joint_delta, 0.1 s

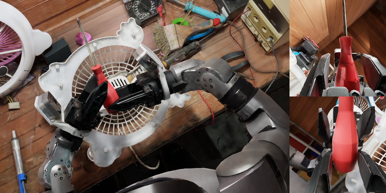R joints -26 -41 23 -3 75 43 49, 220 0 192, 1 100 1, 67 0 -74, 33. L joints -4 10 -6 -11 -66 27 -42, 257 4 226, 49 -74 46, -70 -1 71, 45. Camera 67 -11 778, 23 -9 -97, -36 -93 0

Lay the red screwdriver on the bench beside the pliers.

R499497497500500500500484 L500500500500500500500501
